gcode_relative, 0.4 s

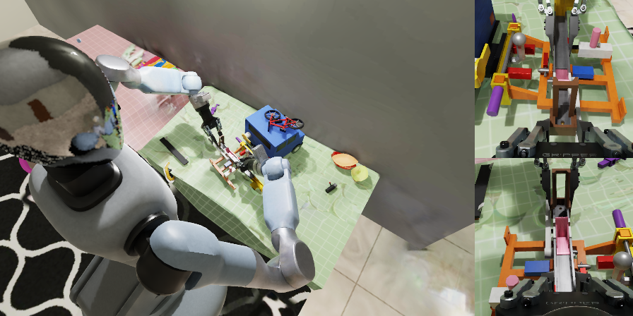R 484 50 68, 10 72 -69, 98 -17 -5, 24. L 504 175 72, -14 -68 -72, -99 16 4, 30. Camera -15 -393 1122, 41 36 -84, 67 -75 0

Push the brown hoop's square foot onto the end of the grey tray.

T1 G91 G1 X0.0 Y0.0 Z0.0 A0.0 B0.0 C0.0 S0.0
T2 G91 G1 X-0.2 Y-0.7 Z-0.1 A0.0 B0.0 C0.0 S44.7
